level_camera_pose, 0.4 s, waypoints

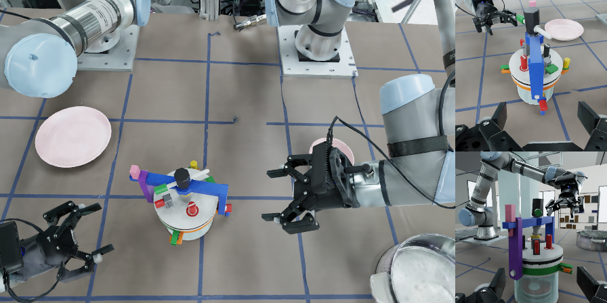R -205 650 200, 90 0 44, 44 0 -90, 88. L 107 596 248, -79 60 12, 16 1 99, 88. Camera 801, 5 86 50, 100 -5 0
R449662300590500544544500410088 L527649312421560512516501599088

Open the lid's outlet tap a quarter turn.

done
